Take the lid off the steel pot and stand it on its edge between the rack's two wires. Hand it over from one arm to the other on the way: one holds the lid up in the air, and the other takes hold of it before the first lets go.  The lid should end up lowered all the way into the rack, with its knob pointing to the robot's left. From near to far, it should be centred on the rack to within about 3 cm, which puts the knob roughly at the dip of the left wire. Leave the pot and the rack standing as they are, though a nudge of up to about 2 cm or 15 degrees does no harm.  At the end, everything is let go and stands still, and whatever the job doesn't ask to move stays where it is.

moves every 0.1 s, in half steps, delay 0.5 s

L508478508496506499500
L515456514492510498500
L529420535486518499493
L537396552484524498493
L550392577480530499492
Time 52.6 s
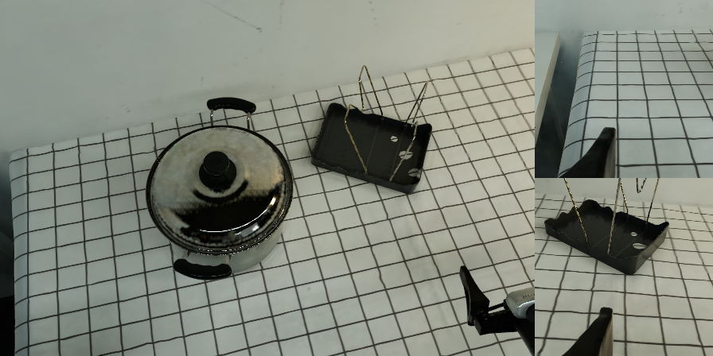C561 R580664308484533593597489521101 L435663274482533593598498519101

L559396593478532499495
L567416610478530499494
L571432619477528501500
L581456623477526501494
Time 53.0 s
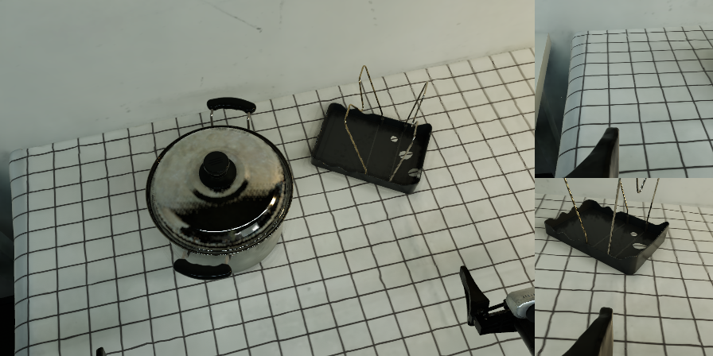C561 R580664308484533593597489521101 L437655277488539591599500513096

L586470624479526501495
L598490621481524504494
L602504618481524504500
L601520605483522504500
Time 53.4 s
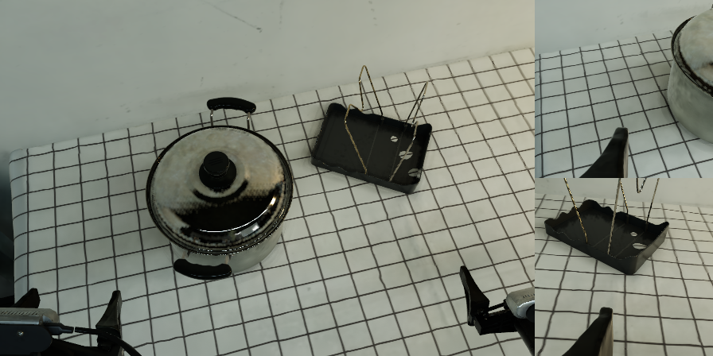C561 R580664308484533593597489521101 L445640291503549587600500497088

L594522591485518503500
L577522567489514502500
L561518549491512502500
L537508527496506501500
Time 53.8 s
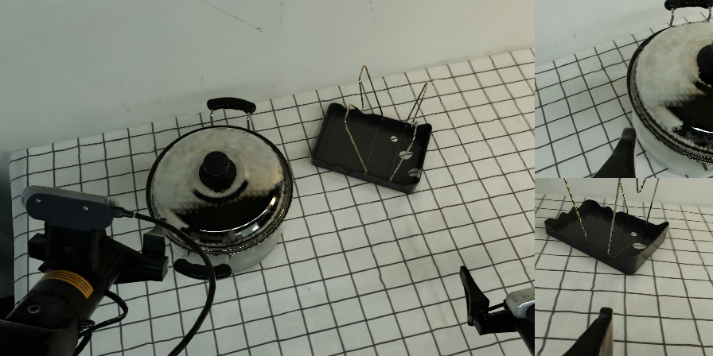C561 R580664308484533593597489521101 L459634312514560579598500482080

L522502511
L512498503
L508496502
L508496502
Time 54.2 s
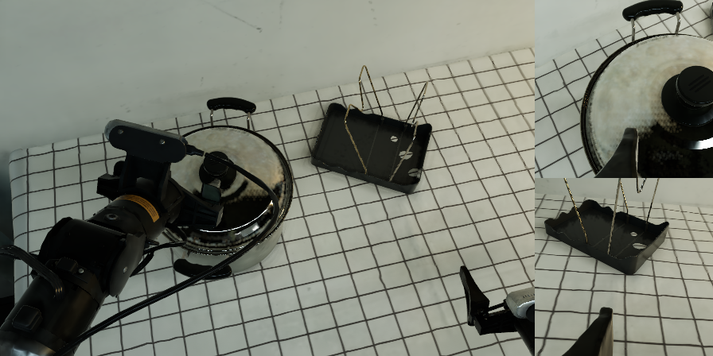C561 R580664308484533593597489521101 L475639329521569570596501471078

L508496502
L506498501
hold
hold
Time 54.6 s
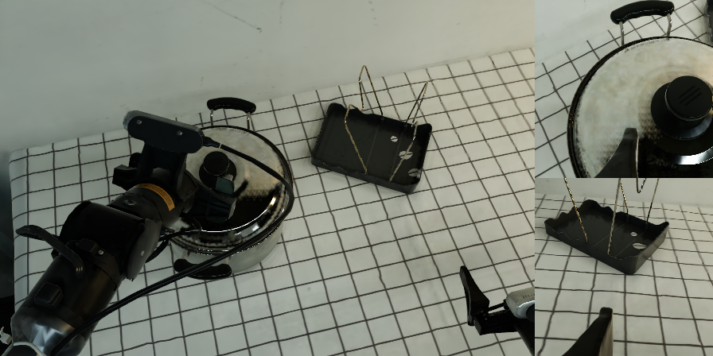C561 R580664308484533593597489521101 L477641331521570568595501469078

hold
L505512515500502500494
L508526528500500500494
L513542544500500500493
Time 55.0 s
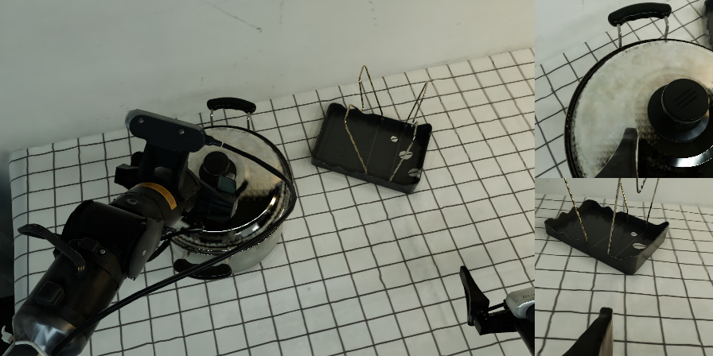C561 R580664308484533593597489521101 L478640331522570568595501469078

L517548553
L517544553505500497495
L513540550
L510526539
L505516530
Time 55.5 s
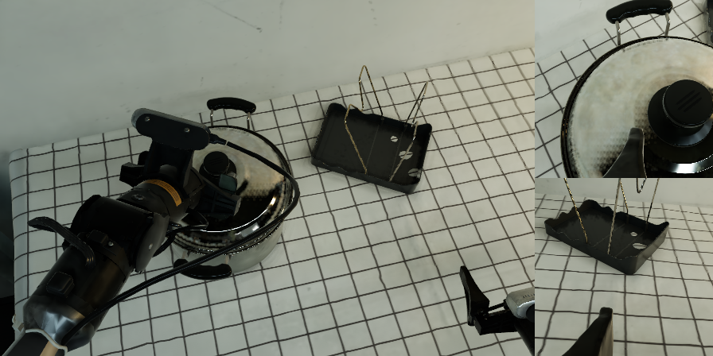C561 R580664308484533593597489521101 L479644334521571567595501469072

L500502518505500497460
L497496514504498499460
L498492510504498499460
L496492507504498499464
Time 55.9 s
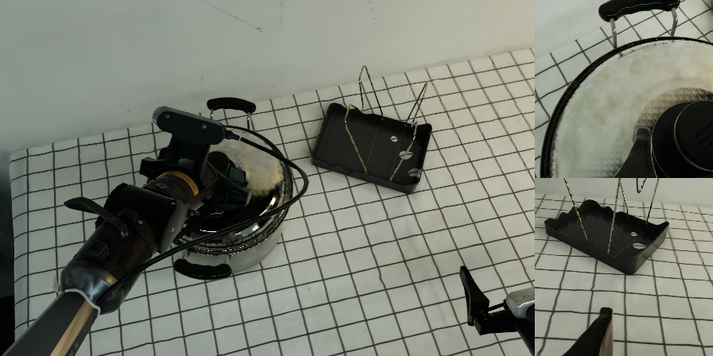C561 R580664308484533593597489521101 L482653341522572566595501468066

L497492505504500499464
L497492505504500499464
L497492505
L499494506
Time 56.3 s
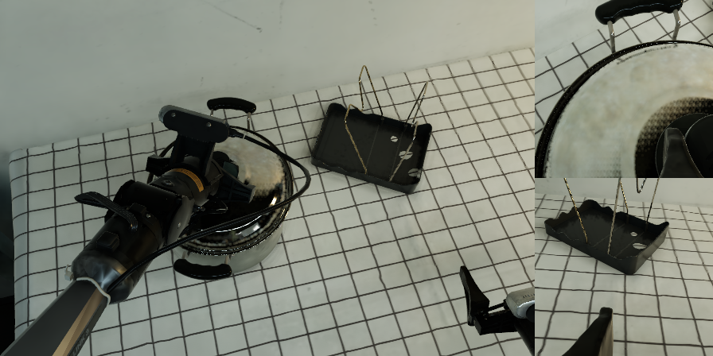C561 R580664308484533593597489521101 L483655343522571567595501468036

L501494504
L501494504
L501494504
L500494502
L500496502
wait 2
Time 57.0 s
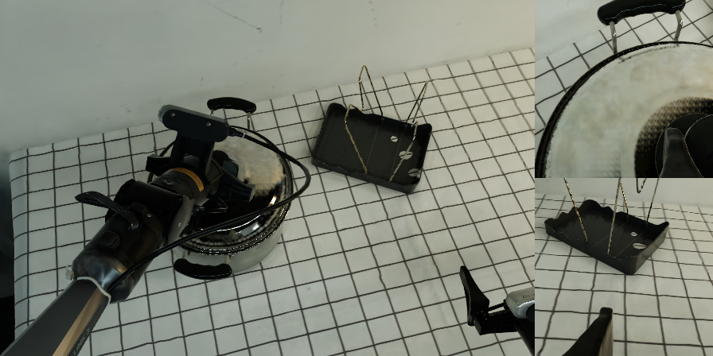C561 R580664308484533593597489521101 L483655343522571567595501468036

L500476500499498496490
L500454500497496493490
L500420500494494488490
L500390498493492484490
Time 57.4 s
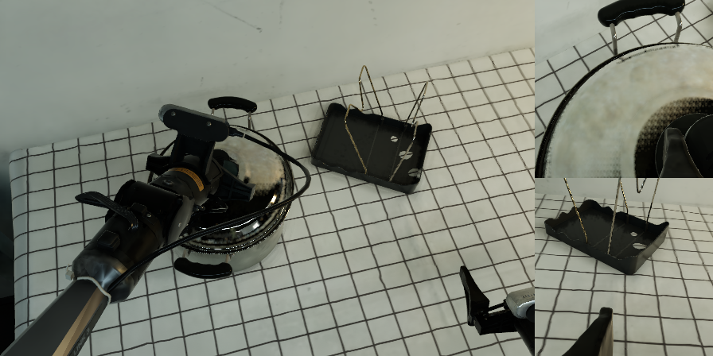C561 R580664308484533593597489521101 L483655344522570567595501468036

L508382500488486473490
L515388499480480461490
L522422501474474451490
L530458503469472446490
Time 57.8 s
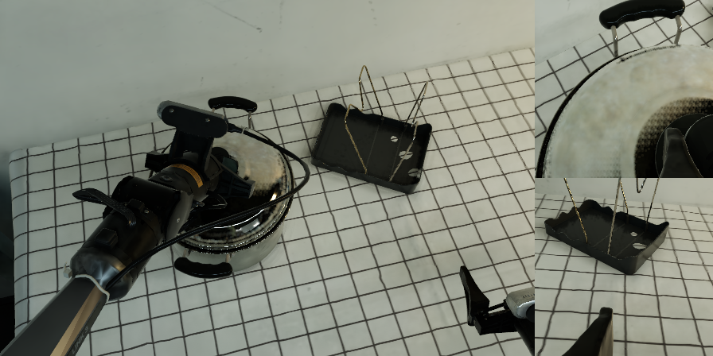C561 R580664308484533593597489521101 L483652344522571567595499469036

R491478502497496503500 L536492506463470444490
R485458503494494507500 L539506511462470442490
R472426508491490510493 L539506511464470441490
R462406512491486512493 L540502513467468439490
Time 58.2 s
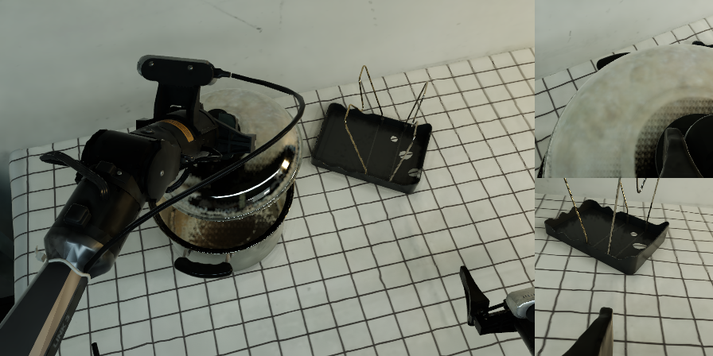C561 R580664308484533593597489521101 L485633347528569567596483477036

R446386522486482515491 L540498513467468439490
R434374530483480519494 L542494516469470439490
R419372541481480518492 L541492518469470438490
R407376546481480518494 L541490518471468438490
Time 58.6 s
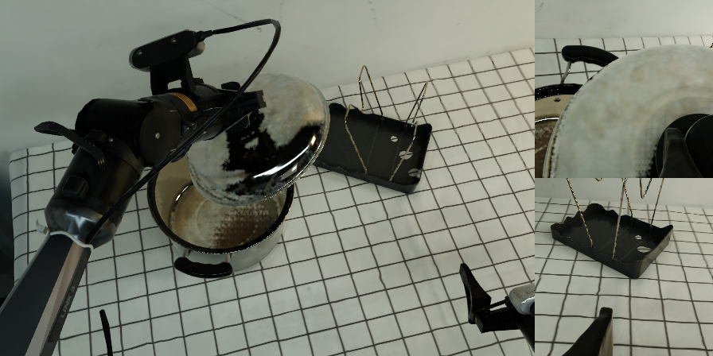C561 R578660308482535592597492522099 L490630350538568562588452499036

R394390550480482516492 L541488518471468438490
R388398552480486514494 L543488518471468438490
R386416550483490512493 L542488516473472440490
R387428544484490509495 L542488516474474445490
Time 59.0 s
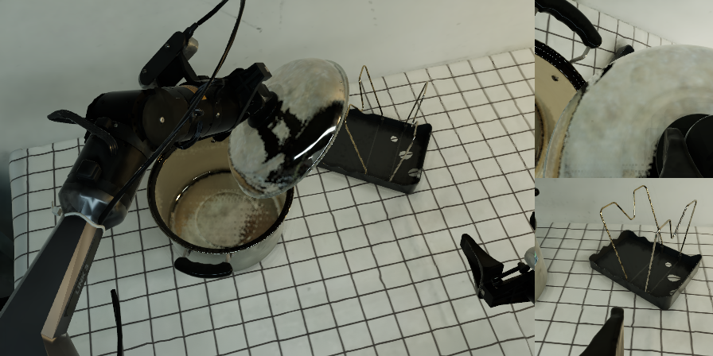C561 R570640312469539587595502532088 L496631354548565559566429524036

R398448532486490507495 L539490509476480453490
R410462527488492506500 L538492505479484458490
R432476517493496503500 L533490499485490468490
R450482513496496501500 L528490496489494475490
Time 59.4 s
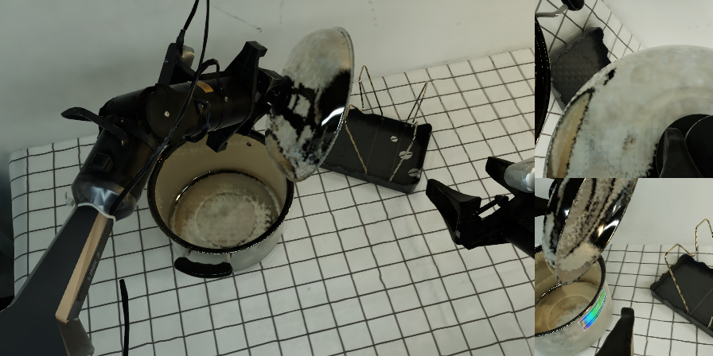C561 R552621320455544578589517542078 L501631358556556561533417546036

R473492510 L522494493493498486490
R488494506 L519498490494500492490
R494498501 L515502487495504497490
R494498501 L515502487495504497490
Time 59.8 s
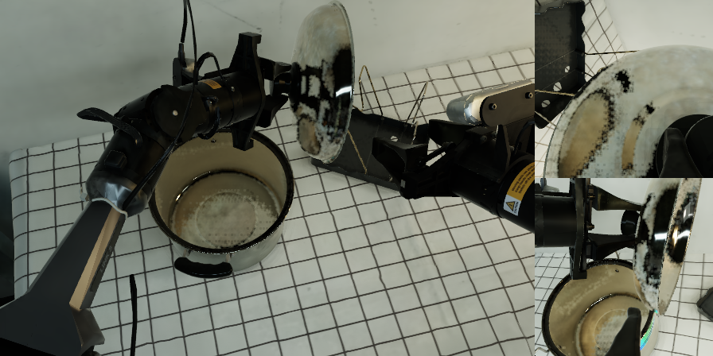C561 R535612325448548571586526545072 L505631362560549564506418557036

R494498501 L513502487496504499490
R496498501 L513502487496504499490
L513502489496504499490
L509502490
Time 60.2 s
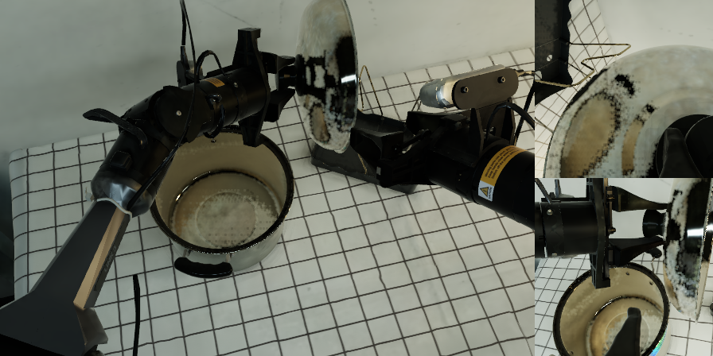C561 R531611327448549570585527545072 L506629363560545565497419559036

L504500493
L501500494
hold
hold
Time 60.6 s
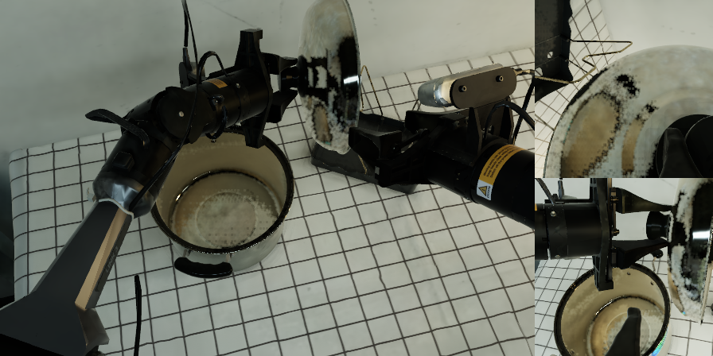C561 R530611327448549570585527545072 L507630362561546565497419559036

hold
hold
hold
hold
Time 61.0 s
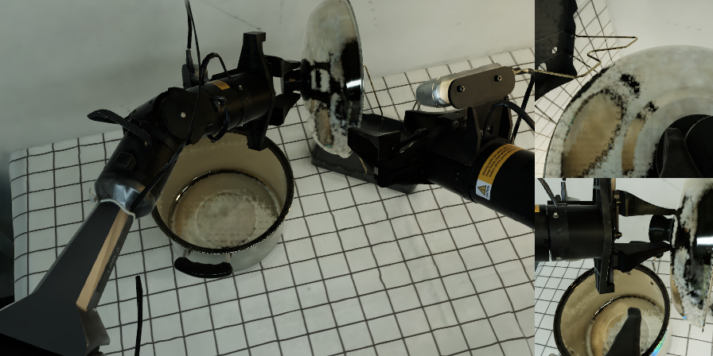C561 R530611327448550569585526545072 L508630361562546564498420560036

hold
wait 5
R492506517499494506494
R482512533500488510494
R467520556500480518492
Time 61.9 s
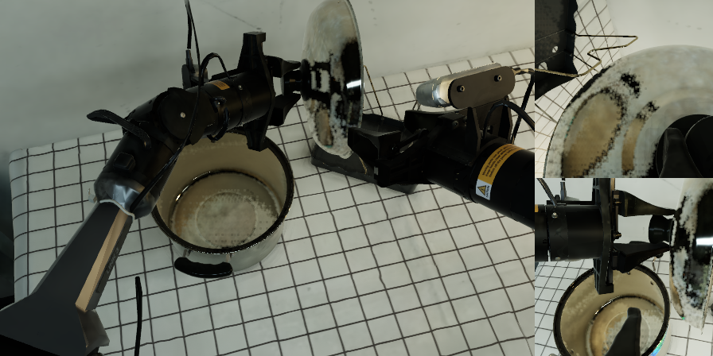C561 R530611327448550569585526546072 L508630361562546564498420560036

R458526568499476524494
R451528571499478522491
R446528568502482519494
R450524558503490513493
R455520551504496511495
R471508538502500509500
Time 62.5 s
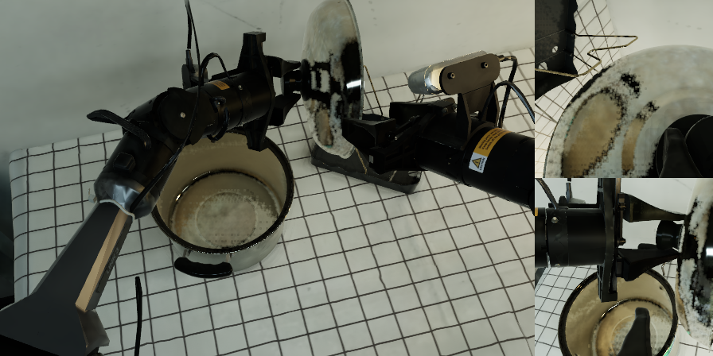C561 R527614333440548564580530552063 L508630361562546564498420560036

R479500528503502507500
R492494519503502505460
R497492512503502505460
R501492506501502504464
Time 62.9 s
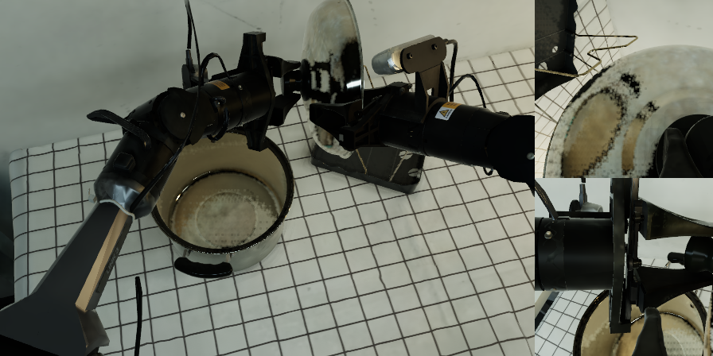C561 R517620342429544556571537560053 L508630361562546564498420560036

R503492505501504504483
R500492502501502504486
R500492502499502504486
R502492502499502504486
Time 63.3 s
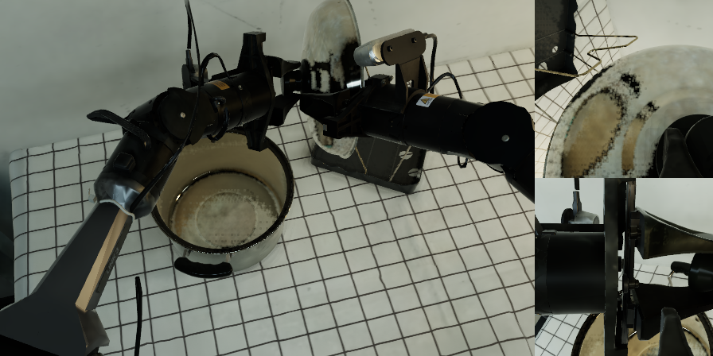C561 R514622346428542555569538561027 L508630361562546564498420560036

R502494502 L504502501
R502494502 L504502501
R502494502
R502494500
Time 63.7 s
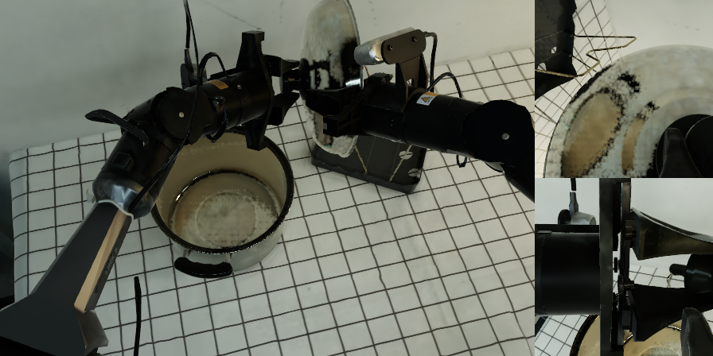C561 R514622347428542556569538561014 L507630361562546564498420560036

R500494500 L504502499
R500496500
R502496500
R502496500
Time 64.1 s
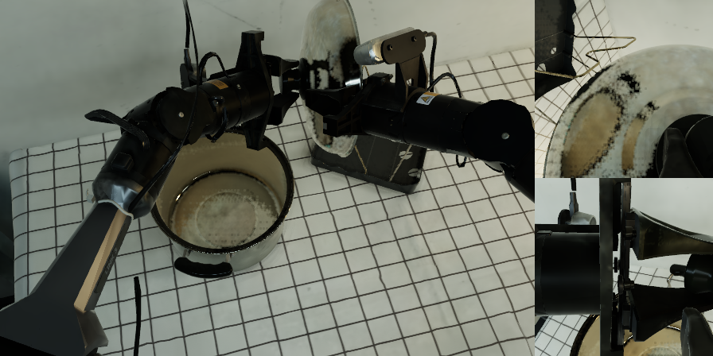C561 R514622347428542556569538562014 L507630361561546564498420560036

R500496500
R500496500
R500496500
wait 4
L502502500500502500526
L502502500500502500526
L500502500500500500521
R502500500510496494490 L491508504
R500500500510496492490 L489510504
R500500500508496494490 L489510504
R500502500505498495490 L489508504
R500502498505498495490 L475502492498498502506
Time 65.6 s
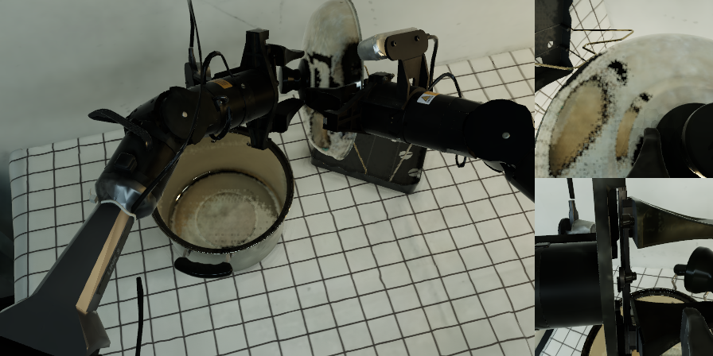C561 R514622347428541556569544557014 L509628361563545564497420560059

L463492481498500502506
R512500511497506497490 L447476461500498500509
R523498524490514498490 L438458447502498498507
R538494541484526498490 L435446426502494498507
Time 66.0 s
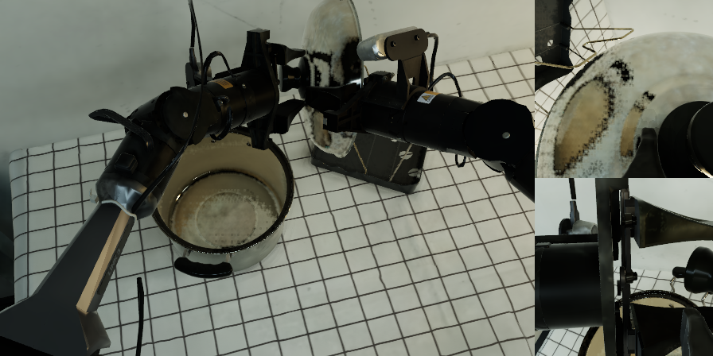C561 R514622347428541556569541559014 L509628360563545563497420560061

R548496552478534497490 L434442411502490500500
R561500567473542494490 L439444408502486500500
R571504576469546493490 L442448411502484500500
R573506576468548495490 L449458425500486500500
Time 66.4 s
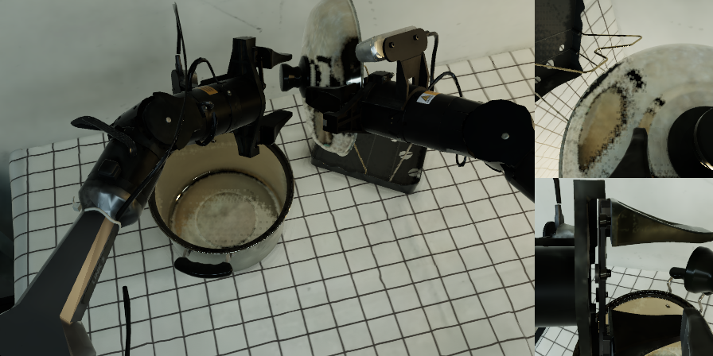C561 R514622347428541557570539560014 L505629358562547563498421562069

R570508571470546495490 L457466439500488500500
R558510559474538496490 L467478456500490500500
R550510548479532495490 L477486466500494502500
R539510536482524496490 L484494480
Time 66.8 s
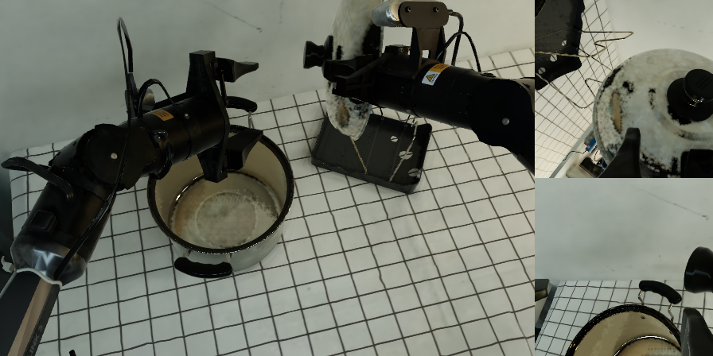C561 R522618356441548565580543542014 L494619343558546567493420560076

R531510528486520497490 L490498490
R521510517490512498490 L493500494
R514512511494508499490 L495500497
R510512509496506499490 L495500497
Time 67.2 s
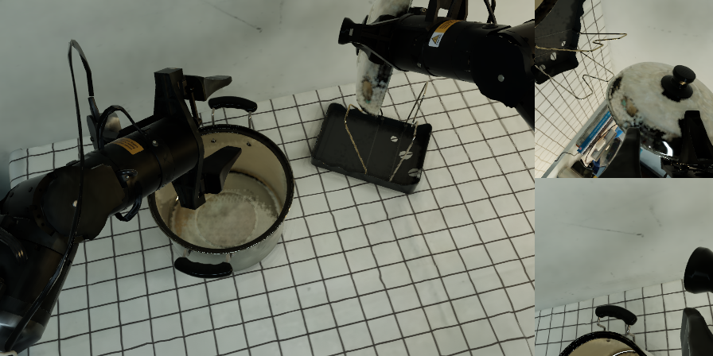C561 R531617367457558569588545517014 L488613333554545571489420559076

R509512506496504499490 L495500497
R509512506 L495500497
R509512506 L497500497
R507510506
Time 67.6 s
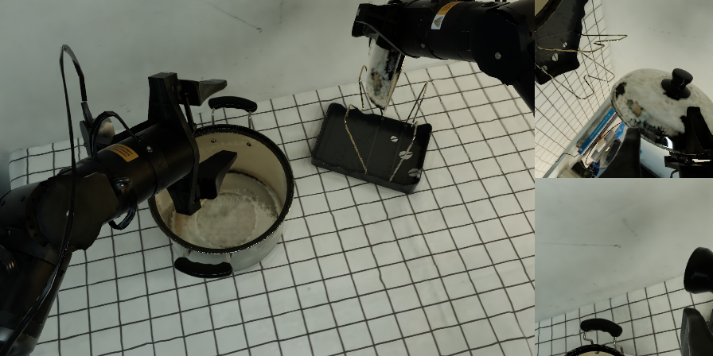C561 R534617370464563569589544507014 L487612332554545571489420559076

R503508503
R502504500
hold
hold
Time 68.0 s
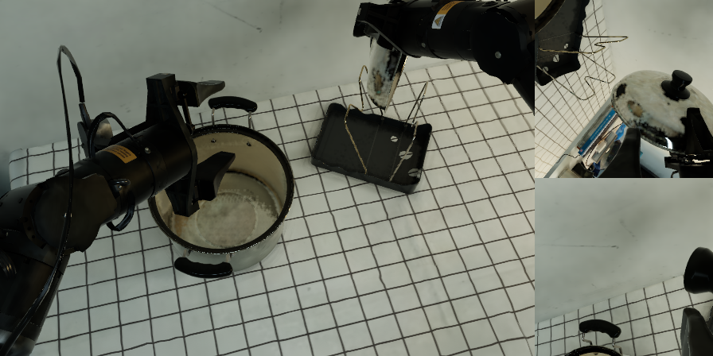C561 R535617370464563569590544506014 L486612331553545571490420559076

hold
R504518501495500503490
R506536501491498504490
R508562500486496507490
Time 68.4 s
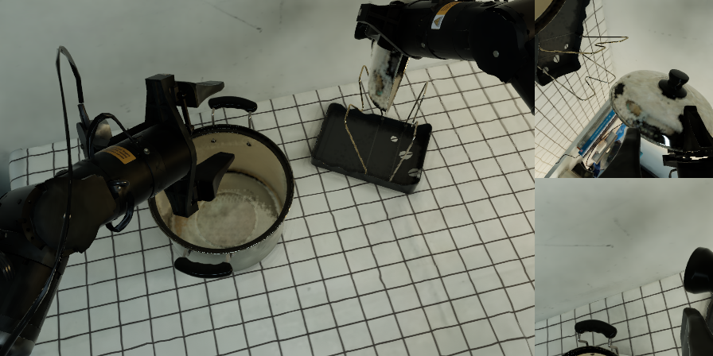C561 R535618371465564568590544505014 L486612331553545572490420559076

R506578499481494512490
R508594500478494515490
R512602501478492515490
R516600502480492516490
R518596502482494516490
R516582502484496515490
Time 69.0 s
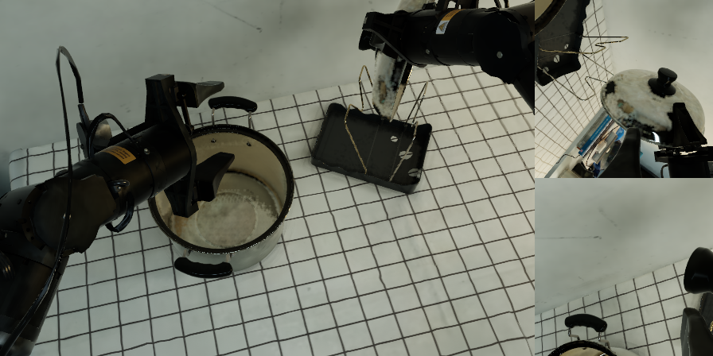C561 R538624371464568564589545502014 L486612331553546572490420559076

R516572502487496511490
R512560501490496508490
R510552500492496506490
R506544499495498505490
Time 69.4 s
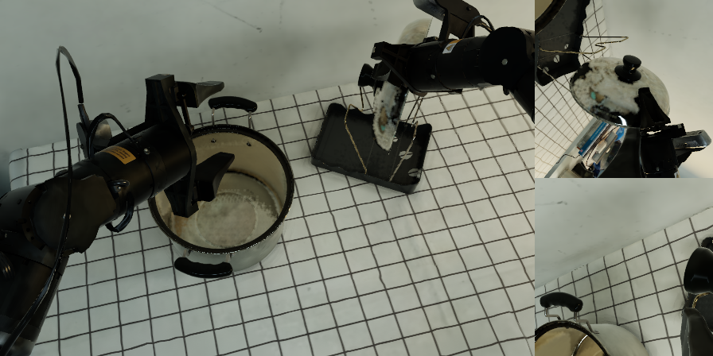C561 R541641370457573553586552498014 L486612331553546572490420559076

R502540500
R500534500
R498528500
R498518500
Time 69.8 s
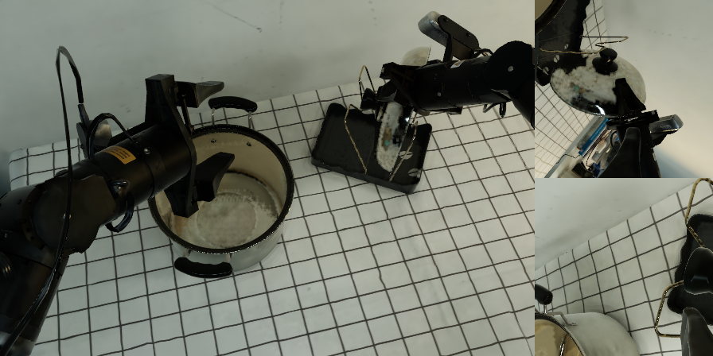C561 R545653370452575546583556496014 L486612331553546572490420559076

R498510498
R497506497
R497506497
R497504497
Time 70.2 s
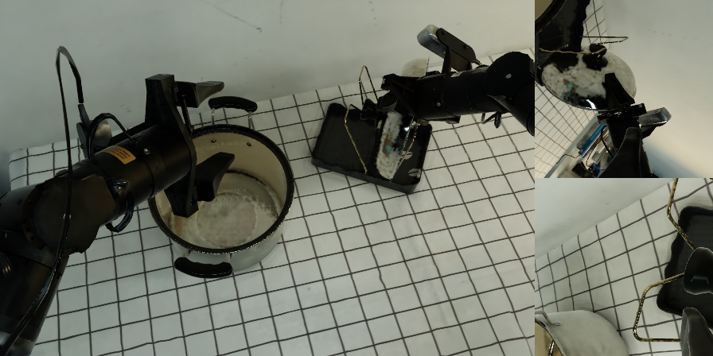C561 R546659370451575545583556496014 L486612331553546572490420559076

R497504497
R497504497
hold
hold
